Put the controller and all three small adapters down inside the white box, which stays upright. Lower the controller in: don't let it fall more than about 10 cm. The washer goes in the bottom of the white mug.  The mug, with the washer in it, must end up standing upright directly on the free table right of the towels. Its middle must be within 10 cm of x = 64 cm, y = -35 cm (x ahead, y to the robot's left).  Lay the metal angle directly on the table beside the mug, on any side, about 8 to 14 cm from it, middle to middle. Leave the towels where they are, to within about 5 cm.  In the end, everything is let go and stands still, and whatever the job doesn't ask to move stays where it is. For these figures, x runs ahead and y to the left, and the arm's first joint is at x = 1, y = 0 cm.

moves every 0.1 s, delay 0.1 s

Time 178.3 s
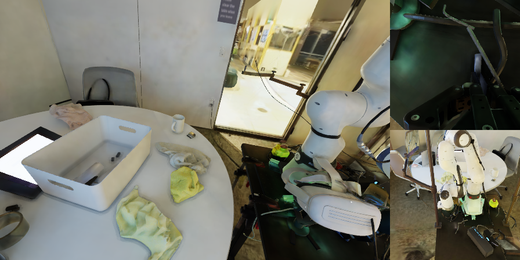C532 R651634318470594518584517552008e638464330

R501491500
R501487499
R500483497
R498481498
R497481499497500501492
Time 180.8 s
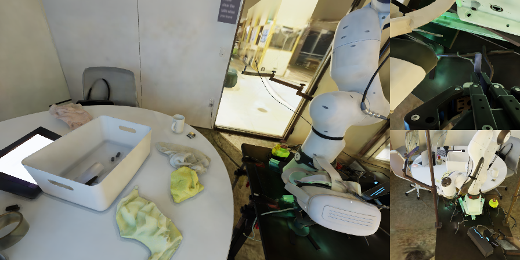C532 R649593324462590522590530533008e637460396

R471439494499512494492
R468440492500513493492
R460442490501514493492
R451443489502515494492
R447453490502515497492
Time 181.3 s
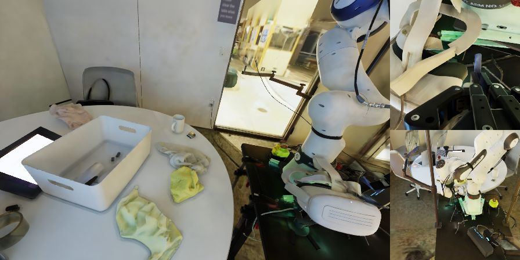C532 R638573324474592530596522517008e636468413

R447462492501514499492
R449469493501513501492
R448475495501512502492
R446479495501512504492
R445482496502512504492e513490481
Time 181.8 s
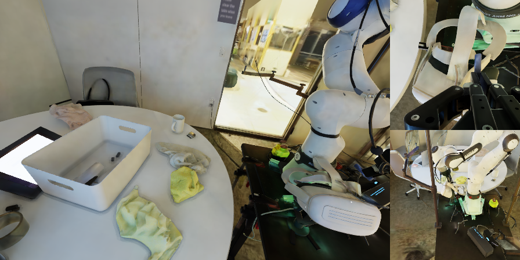C532 R621563323482592536598519500008e642469413

R444486496502513505492e512487476
R443489497502513505492
R442492497502512506492
R441495496501512506492
R440498495501511506492
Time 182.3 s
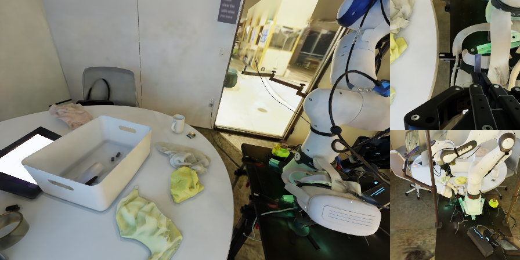C532 R603560325485590541596523484008e646466407

R440500494500511506492
R439501496500510506492
R439502497500509505492
R438503498500508505492
R438503500500506504492
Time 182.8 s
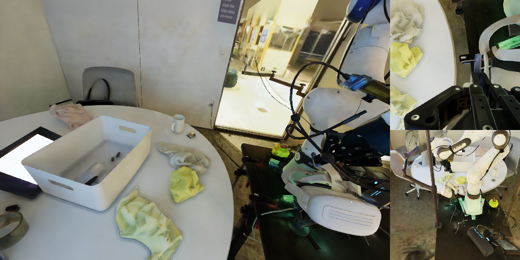C532 R585560327487589543592527472008e646462399

R438503501501505503492
R438504502501504503492
R437504504501503502492
R436505505501502501492
R436505506e477489462
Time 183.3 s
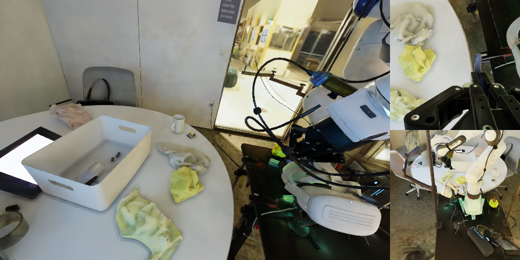C532 R568562330490589544591526467008e642458389

R436505508502501500492e475490462
R436506509
R436506510503499500492
R436507511503498499492
R436507513503498498492
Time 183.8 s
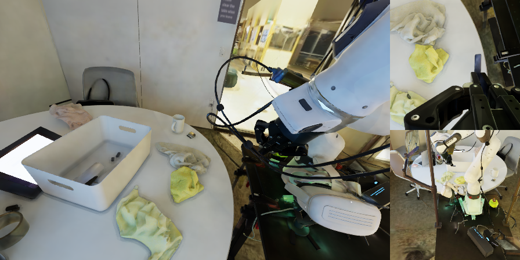C532 R551563334495589545591522466008e635456379

R435507514503498498492
R435507515503497498492
R435507516503496498492
R435508516503496498492
R435508517503496497492
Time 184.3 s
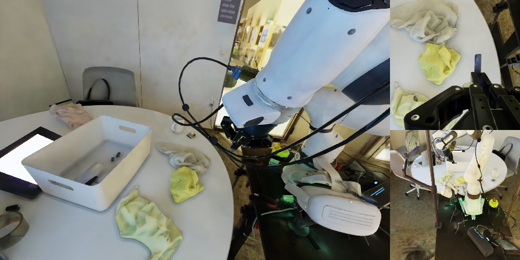C532 R534565340500589545594516469008e625455370

R436508518503496497492
R437509517502496496492
R438510517502496495492
R439511517501495495492
R439511517501495495492
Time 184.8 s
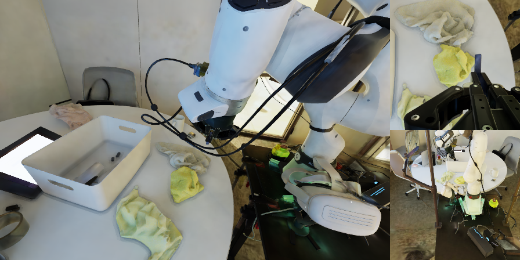C532 R516567348505588547596508475008e613458361

R439512518501495496492
R438512519501495496492
R438513520501494496492
R438513521500494496492
R439514522500494497492
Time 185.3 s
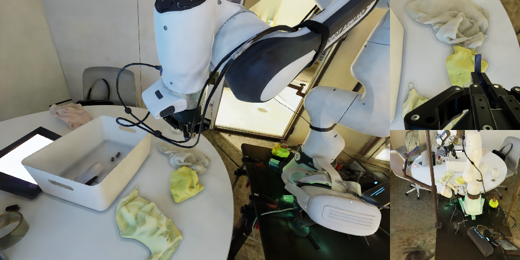C532 R500570355510589545598498482008e600463353

R439514522500493497492
R440515523500493497492
R440516524499492498492
R441517524499492498492e455533496
R442518525498491498492e457533500
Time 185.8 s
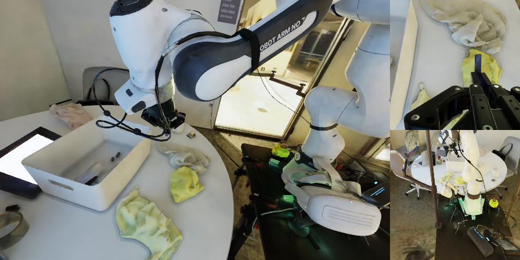C532 R484575363512590543599490491008e587472350

R443520524497491499492
R444521524497490499492
R445523525496489500492
R446524525495489500492
R447526525495489501492
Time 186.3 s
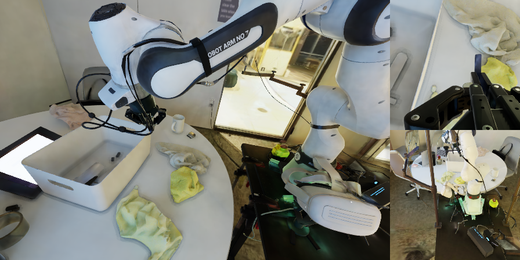C532 R469581372512592537599486504008e575481353

R449527527494488502492
R450529527493487503492
R452531528493486504492
R455533527493486504492
R457536526493486505492
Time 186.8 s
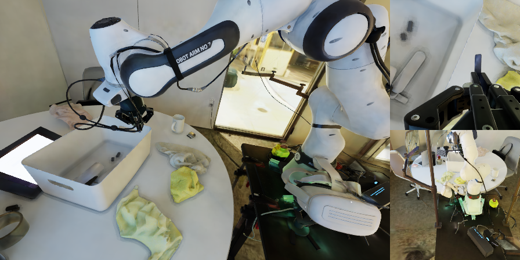C532 R455589383506596528597488522008e566490359

R459538525493486505492
R461541523494487505492
R463544522495488505492
R464546520495489505492
R467549518496490505492
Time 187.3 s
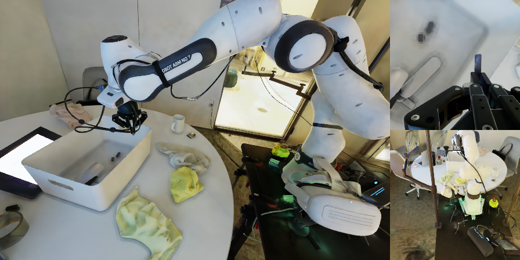C532 R446602391499598518592494538008e560500367

R469551516497491505492
R471552515497492505492
R473554513498493505492
R475555511498494504492
R477556510499495504492
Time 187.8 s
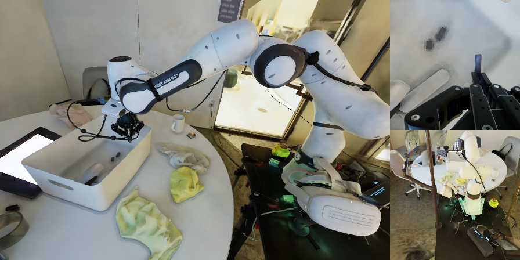C532 R439618397495599511589499546008e555513373

R480553508500496504492
R482549506501497504492
R484543504501498503492
R486536502501498503492
R487530501501498503492
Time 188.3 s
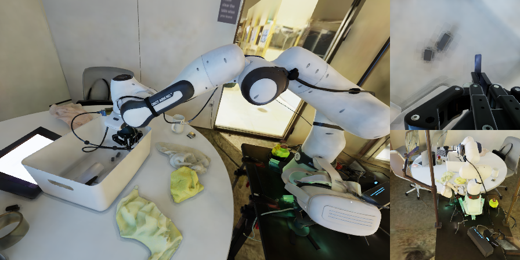C532 R436633399494599509587501549008e552526376

R489526501501498503492
R490523501501499503492
R491521501501499503492
R493517501501499502492
R493517500
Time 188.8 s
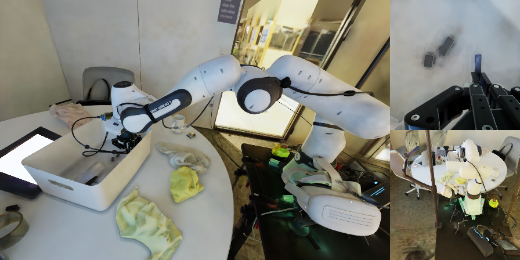C532 R435638400493599509587502549008e552533377

R494518500
R496520499
R497518499
R498516499
R497513499
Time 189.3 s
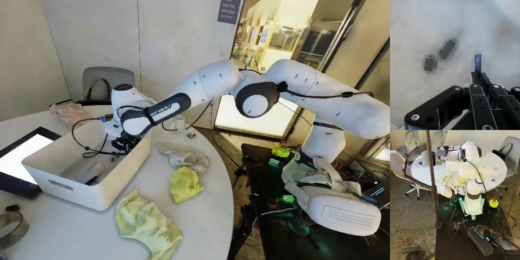C532 R434640400492599509587503549008e552536378

R498511499
R498510499
R499510498
R499509498
R499507499
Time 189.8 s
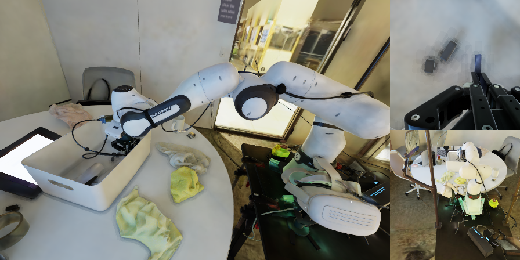C532 R434642400492599509587503549008e552538378

R499504499
hold
hold
R499498501
R500498502
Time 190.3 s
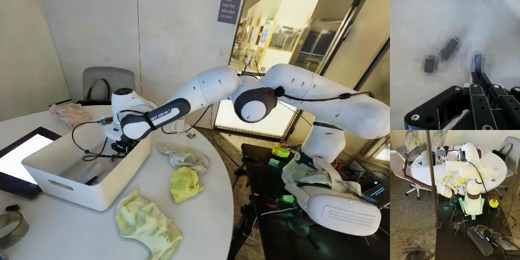C532 R433643399491599509587503550008e552540378

R501499502
R501499502
R501499502
R501499502
R501500502
hold
R501500501501500500540
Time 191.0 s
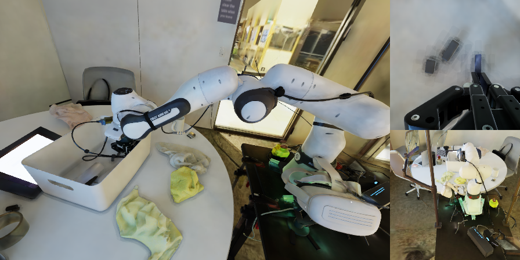C532 R433643400491599509587503550008e552540377

R501500500501500500540
R501500500501500500540
R502500500500500500535
R502500500500500500526
R502500500500501500517
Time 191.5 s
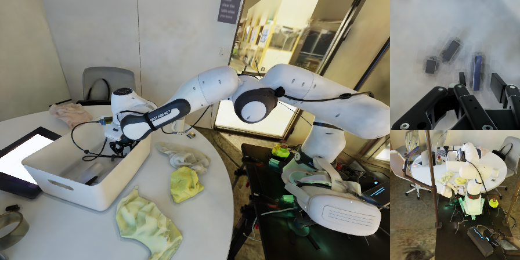C532 R433644400491599510586503550048e552540377

R502498500500501500507
R501497500
R501497500
R501498500
hold
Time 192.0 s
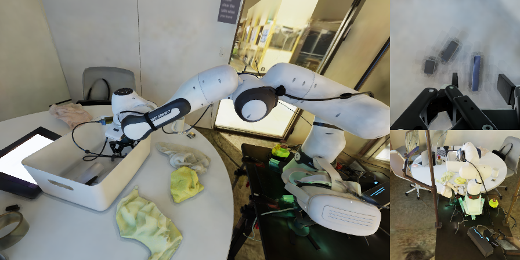C532 R433643400491599510586503550055e552539377

hold
hold
hold
R499489499
R500477499
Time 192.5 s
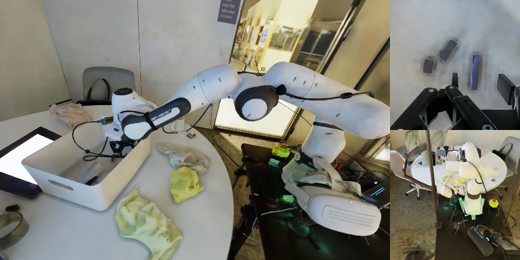C532 R433643400491599510587503550055e552536377

R502459498499500499500
R505446498
R511434497499499497500
R519427496498499495500
R526424495498499493500
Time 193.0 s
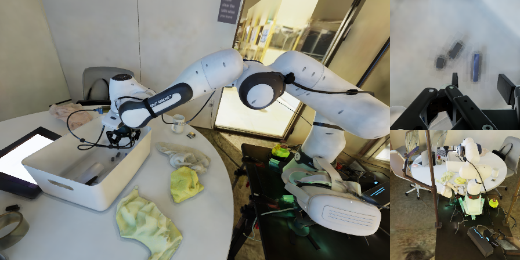C532 R432624400489599510587505549055e553523376

R531424494498498492500
R536425494498497491500
R539427494498497490500
R540435495498496490500
R538442496498496490500
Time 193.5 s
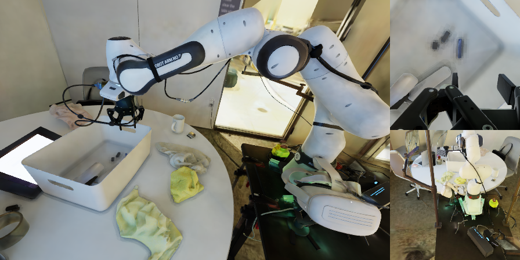C532 R441596398497600509587498549055e559503375

R528463497499496493500
R518482498499496495500
R510496499499496497500
R505502500499496497500
R502502501500497498500
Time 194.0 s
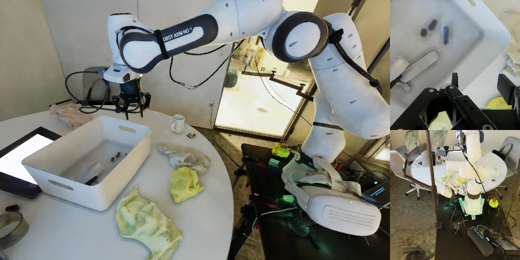C532 R448587397502600508587494549055e563494374

R500500501500497498500
hold
R498499501
R497498500
R496498500
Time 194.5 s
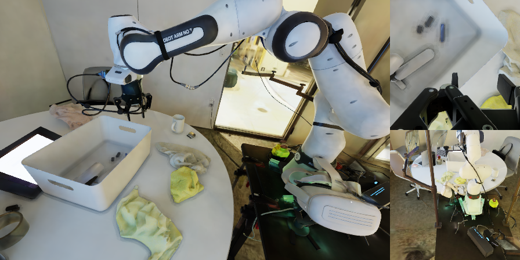C532 R449587397503600508585493552055e563494374

R496500500
R496501500
R497503500
R498503500
R498502500
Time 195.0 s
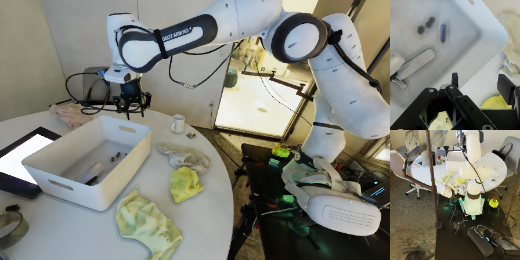C532 R448586397503600508585493552055e563495374

hold
hold
hold
hold
hold
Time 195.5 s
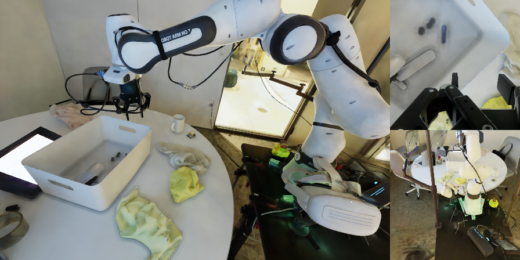C532 R448586397503600509585493552055e562496374

hold
hold
hold
hold
hold
